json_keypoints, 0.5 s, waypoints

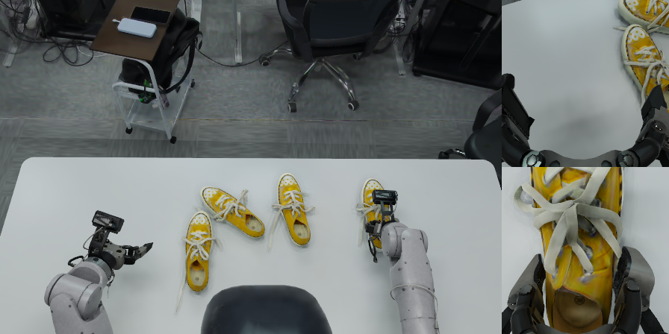R 569 -394 29, 53 -2 -84, -3 -100 0, 77. L 457 334 198, 78 -23 -58, -29 -96 -1, 121. Camera 61 14 1313, 48 0 -88, 2 -100 1
{"right": {"points": [504.5, -391.5, 130.7, 570.3, -345.0, 29.4, 567.1, -442.1, 29.4]}, "left": {"points": [363.8, 361.7, 267.8, 436.6, 266.5, 197.1, 477.6, 400.9, 198.1]}}

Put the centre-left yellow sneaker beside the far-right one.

{"right": {"points": [503.2, -390.6, 129.8, 568.8, -332.5, 28.2, 564.9, -452.6, 28.0]}}
